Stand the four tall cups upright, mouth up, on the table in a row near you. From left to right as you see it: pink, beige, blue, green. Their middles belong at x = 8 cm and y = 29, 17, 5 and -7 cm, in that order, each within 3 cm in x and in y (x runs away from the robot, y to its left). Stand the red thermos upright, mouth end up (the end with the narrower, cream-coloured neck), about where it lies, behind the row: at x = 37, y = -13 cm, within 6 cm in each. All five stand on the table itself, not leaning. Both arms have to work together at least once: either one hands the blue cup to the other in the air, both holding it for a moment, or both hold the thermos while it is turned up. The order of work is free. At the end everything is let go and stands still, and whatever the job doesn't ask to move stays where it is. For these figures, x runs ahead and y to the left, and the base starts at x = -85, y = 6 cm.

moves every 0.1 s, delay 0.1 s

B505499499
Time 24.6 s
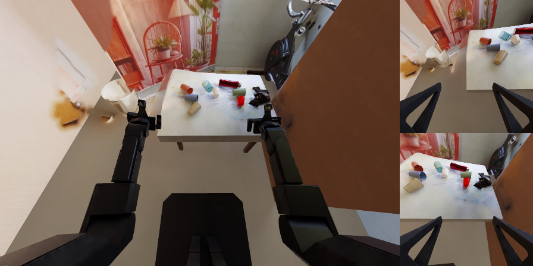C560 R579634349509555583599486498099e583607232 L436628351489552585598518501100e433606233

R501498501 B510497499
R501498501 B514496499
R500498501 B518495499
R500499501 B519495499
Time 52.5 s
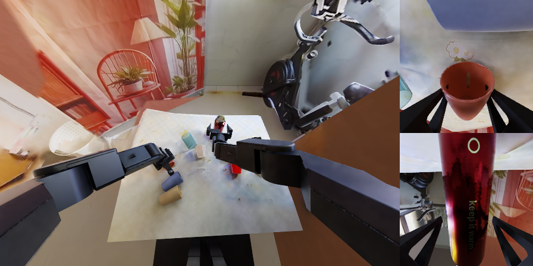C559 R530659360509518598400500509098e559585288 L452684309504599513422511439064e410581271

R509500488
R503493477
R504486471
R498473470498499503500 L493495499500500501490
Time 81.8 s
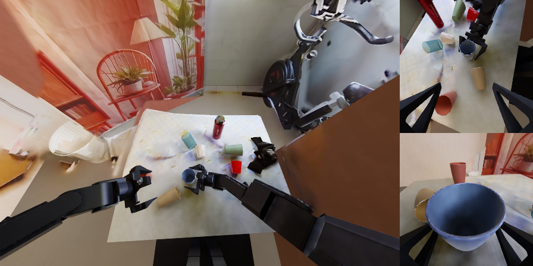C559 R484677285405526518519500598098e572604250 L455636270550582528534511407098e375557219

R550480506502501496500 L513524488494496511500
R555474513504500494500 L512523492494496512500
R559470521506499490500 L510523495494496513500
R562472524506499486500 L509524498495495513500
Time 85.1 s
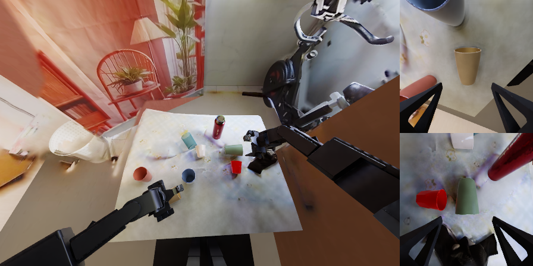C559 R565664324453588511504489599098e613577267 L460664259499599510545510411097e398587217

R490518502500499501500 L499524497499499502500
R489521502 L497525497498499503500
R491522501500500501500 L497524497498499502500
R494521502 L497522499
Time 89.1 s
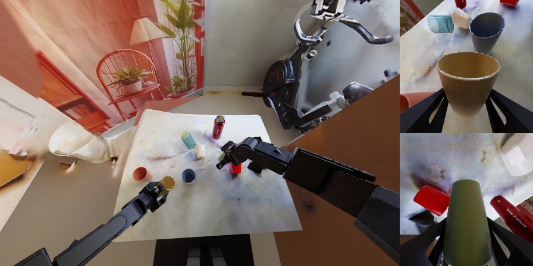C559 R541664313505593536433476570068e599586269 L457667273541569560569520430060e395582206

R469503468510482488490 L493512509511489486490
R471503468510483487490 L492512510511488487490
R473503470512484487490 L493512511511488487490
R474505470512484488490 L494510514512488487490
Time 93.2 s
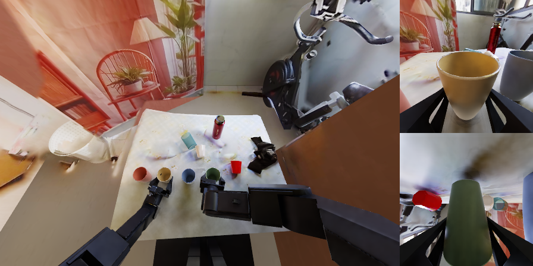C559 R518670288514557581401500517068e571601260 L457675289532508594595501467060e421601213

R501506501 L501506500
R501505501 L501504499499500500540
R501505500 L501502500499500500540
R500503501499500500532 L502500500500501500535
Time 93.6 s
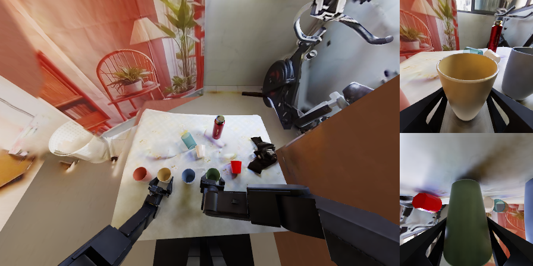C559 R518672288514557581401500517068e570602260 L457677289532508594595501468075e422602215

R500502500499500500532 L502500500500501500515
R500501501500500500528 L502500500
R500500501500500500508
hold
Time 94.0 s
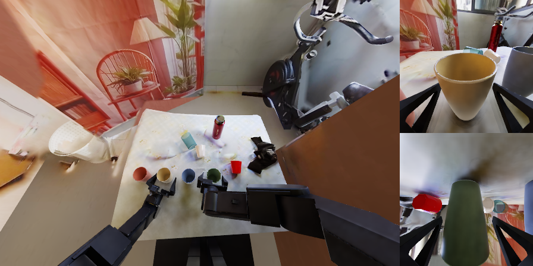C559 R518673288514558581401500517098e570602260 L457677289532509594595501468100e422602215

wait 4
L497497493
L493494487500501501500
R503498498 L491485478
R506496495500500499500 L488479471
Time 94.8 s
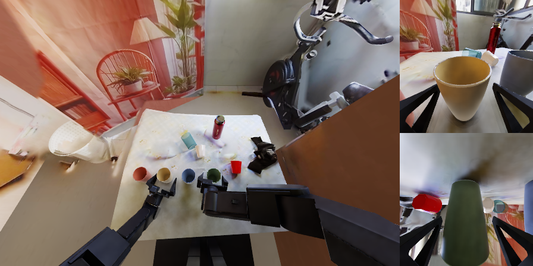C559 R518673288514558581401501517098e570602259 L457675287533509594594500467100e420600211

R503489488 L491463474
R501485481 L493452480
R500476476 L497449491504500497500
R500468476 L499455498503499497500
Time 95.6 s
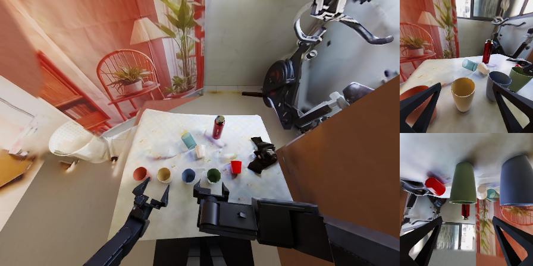C559 R514653276513557581401502515098e574605248 L454651276533508594594499467100e408587192

R507482500e509501493 L496500499
R507489500e508499502 L496500499
R508496501 L496500499
R509499506 L496500499
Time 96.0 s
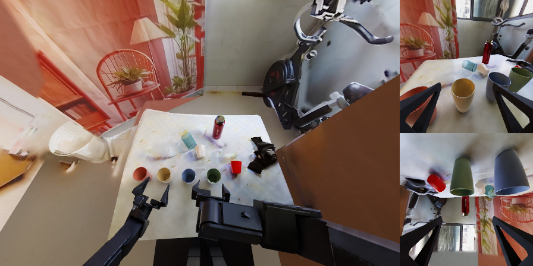C559 R513646274512559580401499516098e575605246 L454651276533508594594499467100e407587192

R509500506 L496500499
R509500506 L497501499
R509500506 L498501499
R509499506
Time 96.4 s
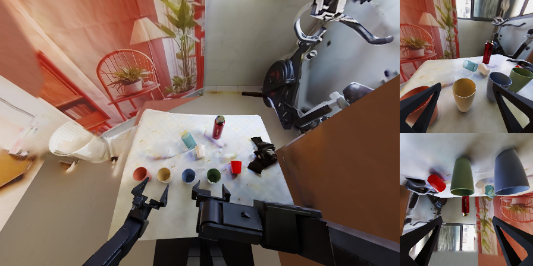C559 R513646274512559580401500516098e575605246 L454650276533508594595499467100e407587192

R508499506
R508500506
R508500506
R508499506
R508500506
R508500506
R508500506
R508500506
R508500506
R507499506
R504499504
R501499502
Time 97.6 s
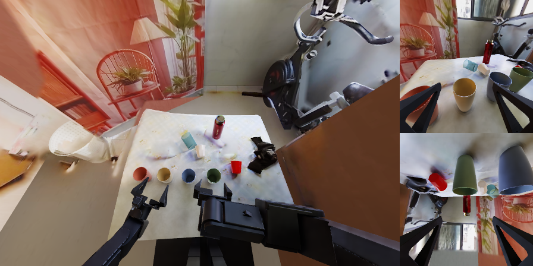C559 R515646275514558580401501516098e576605246 L453650276532508594595499467100e407586191

hold
hold
hold
hold
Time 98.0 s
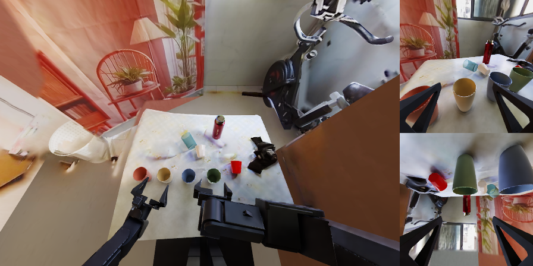C559 R515646275513558580401500516098e576605246 L453650276532508594595499467100e407586191

hold
hold
hold
hold
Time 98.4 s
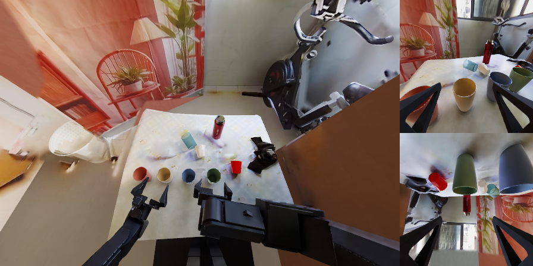C559 R515645275514558580401500517098e576605246 L453650276532508594595499467100e407586191

hold
hold
hold
hold
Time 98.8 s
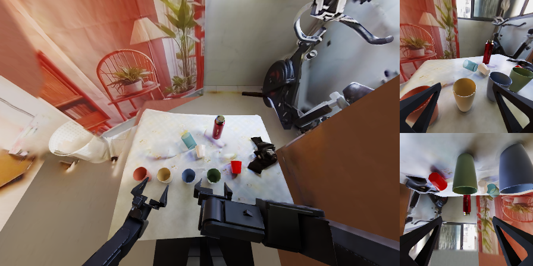C559 R516645275514558580401500517098e576605246 L453650276532508594595499467100e407586191

done
